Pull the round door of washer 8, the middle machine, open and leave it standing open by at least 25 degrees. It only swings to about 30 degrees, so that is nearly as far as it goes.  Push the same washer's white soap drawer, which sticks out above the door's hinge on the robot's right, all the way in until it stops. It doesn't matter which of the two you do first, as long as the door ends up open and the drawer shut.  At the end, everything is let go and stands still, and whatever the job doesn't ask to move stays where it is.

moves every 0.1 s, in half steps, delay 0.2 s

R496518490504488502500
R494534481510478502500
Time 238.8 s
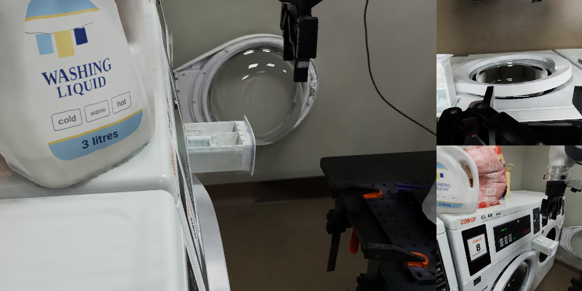C529 R532579447501600501507501400088e650496459

R488566465518458505500
R481590455525442507500
R479608449531430510500
R478616448532424509500
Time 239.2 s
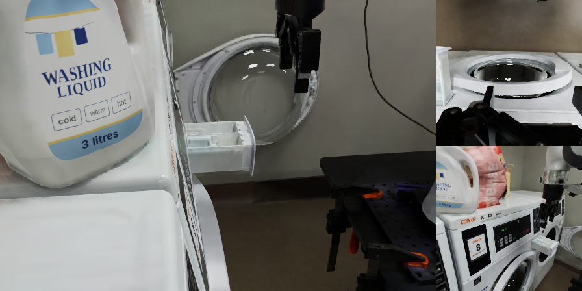C529 R530584444499600506518506402088e648495459

R475618450532422509500
R472616453532422509500
R467616454532422509500
R467614454534420508500
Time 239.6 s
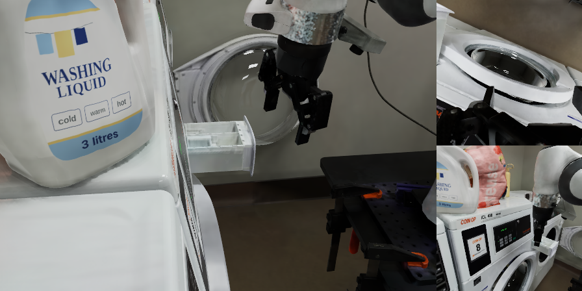C529 R527600436489597521551524417088e640493457

R464614454532420506500
R460614455532422506500
R454614458529424506500
R453616456529426506500
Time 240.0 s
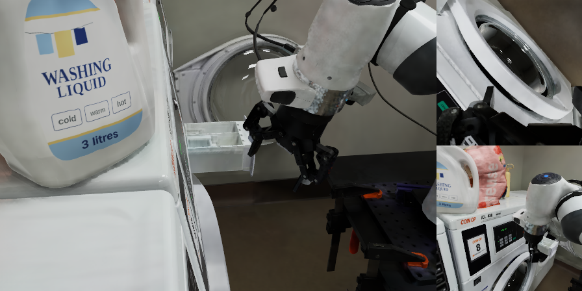C529 R522617429473591531577540451088e627491452

R448616453528428504500
R439614447527428506500
R433610452521436505500
R431608465517446507500
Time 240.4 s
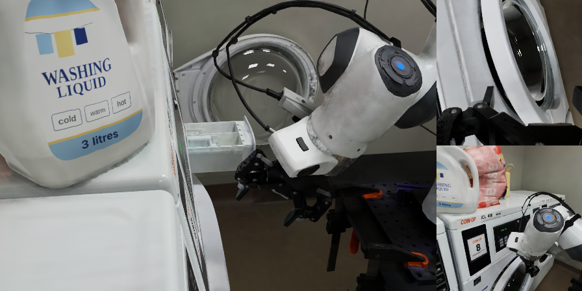C529 R516632425456583533587549494088e607492448

R433602488509462508500
R435596505505472509500
R444578512501482507500
R454560514498488507500
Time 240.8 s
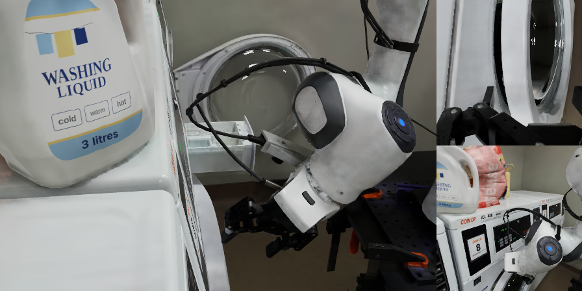C529 R509647421444579525583551523088e586498447

R467536508498496507500
R477516502
R483504499
R487496498
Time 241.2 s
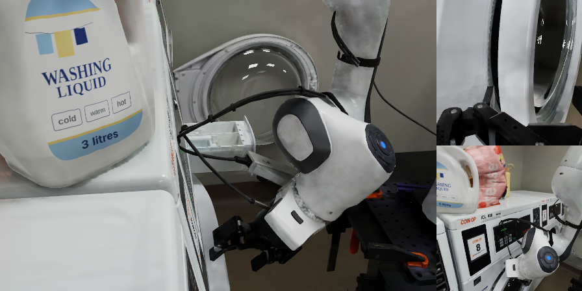C529 R504657423441578521580552529088e575504448

R489494499
R489494499
R492496500
R495496497
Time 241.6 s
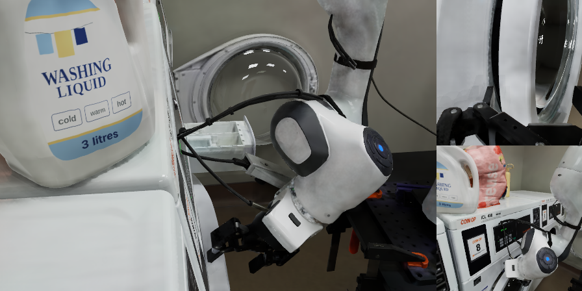C529 R503657423441578521580553528088e574505448

hold
hold
hold
hold
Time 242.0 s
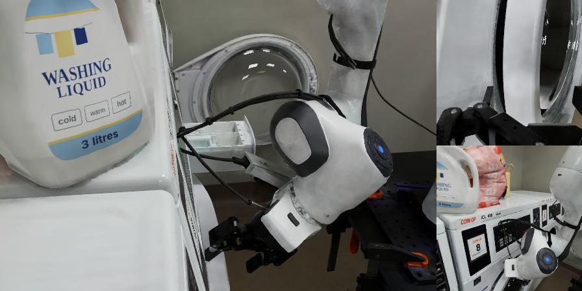C529 R502657423440577522579554528088e574505448

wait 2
R489506502
R477512504
R474522507
R477530510
R485536513
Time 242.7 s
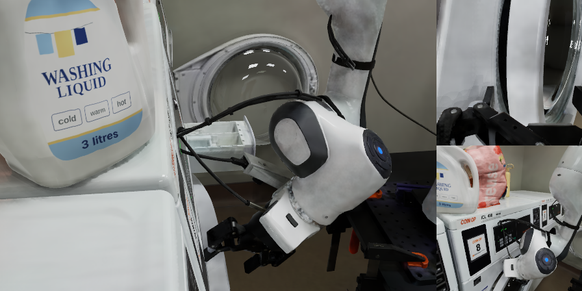C529 R501657422439576522579555528088e573505448

R485536513
R482534513
R481532514
R481532514
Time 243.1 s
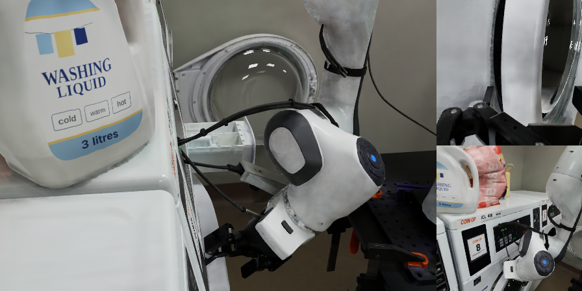C529 R500661423439576522579554529088e570508448

R482532516
R495528515
R507526517
R537514523502502490500
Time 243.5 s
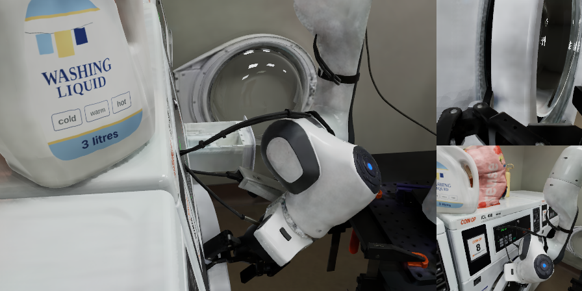C529 R500665424439576521579554529088e566510448

R566504532504504480500
R597496545506504471500
R620488554508504464500
R629478564509504462500
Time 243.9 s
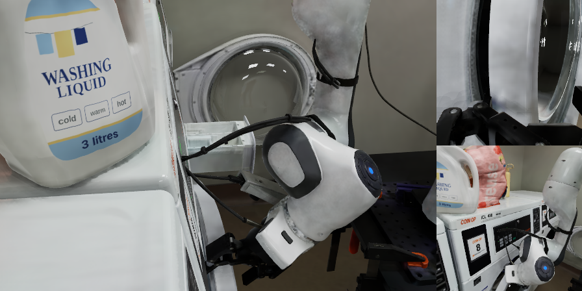C529 R502667426441577522580553529088e566511449

R630470571511504461500
R627466574511504461500
R623462575509504462500
R617460578509506462500
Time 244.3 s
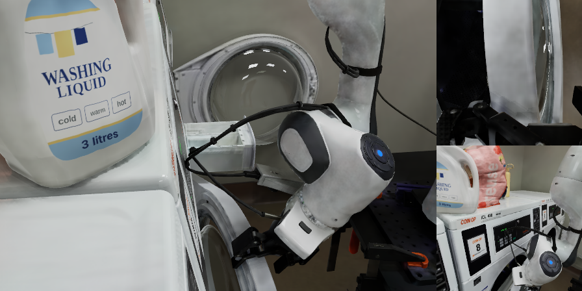C529 R518667432455585528588537529088e572506450

R614460578509506465500
R602464573507504469500
R590466565504502472500
R575470554503502476500
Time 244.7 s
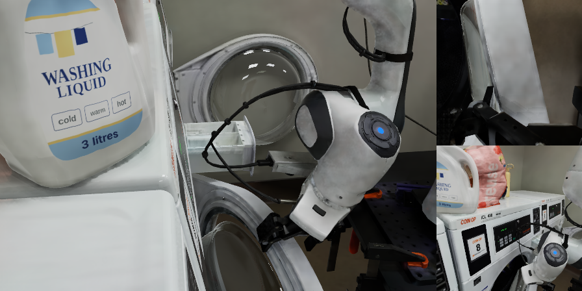C529 R533664442471589535594519528088e580501451

R561472545503502479500
R546464534501504483500
R535456525501504489500
R522434515502506493500
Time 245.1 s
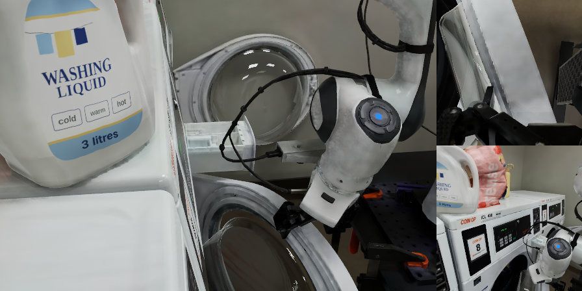C529 R542661450483590539596507526088e587497453

R512416508504508499500
R506410534505508503500
R502412565508508509500
R501418606509508510500
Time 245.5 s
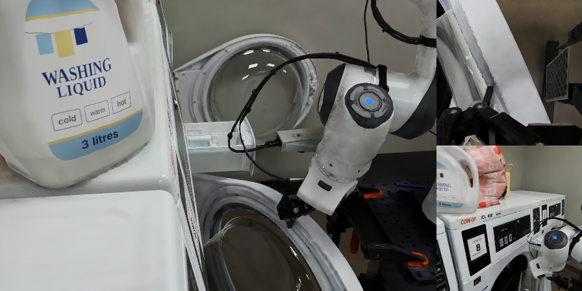C529 R544655451490591541598502521088e596494452

R499424635508512509500
R500434653508514509500
R496440658508514509500
R497458656508510512500
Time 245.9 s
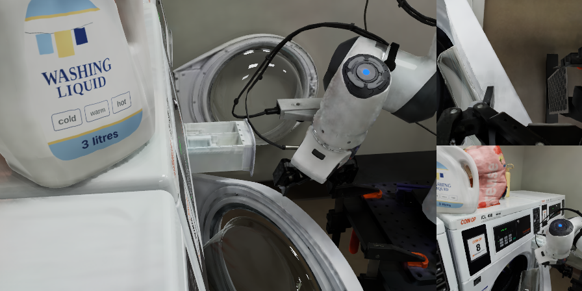C529 R543645465489588546599505514088e610491453

R496476648508506512500
R495498641506504513500
R488516634502504514500
R481530626501506513500
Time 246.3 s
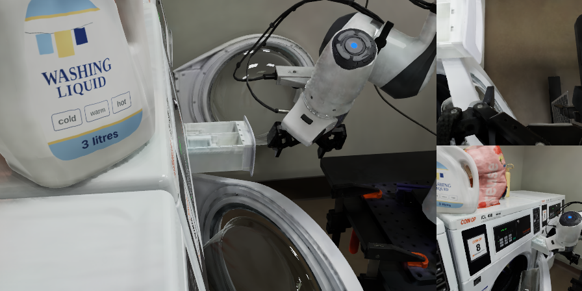C529 R542639489487584553599510509088e615490456

R479542623499506511500
R462542593497504511500
R448540562497500511500
R430532527495496512500
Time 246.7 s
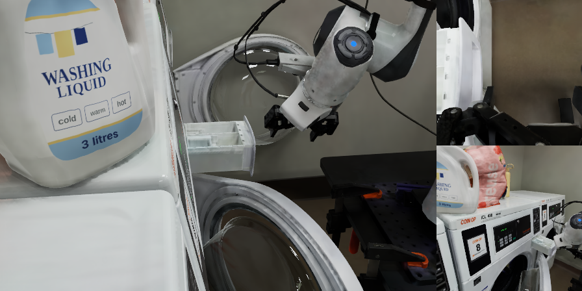C529 R541640510482579558598517508088e609491462

R420526507495492512500
R403522493496486517500
R389520486497482521500
R376520484497480524500
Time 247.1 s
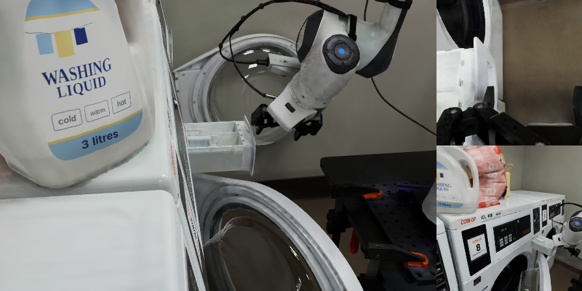C529 R532644516475577559597523510088e598494468

R371520484497480524500
R368520487499480525500
R366520488499480525500
R380518489499484523500
